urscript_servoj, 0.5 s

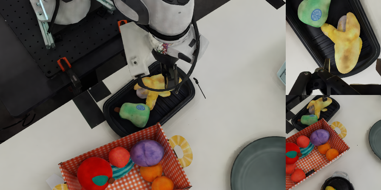R joints 18 -1 -6 -162 -2 163 -52, 357 79 99, 0 0 -100, -91 41 0, 80. Camera 714 -257 1049, -33 24 -91, 60 80 0
servoj([0.3114, -0.0143, -0.0993, -2.8345, -0.0301, 2.8431, -0.9019])
rq_move(23)

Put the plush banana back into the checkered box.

servoj([0.2734, 0.2510, -0.0379, -2.7872, 0.0700, 3.0526, -0.9329])
rq_move(25)
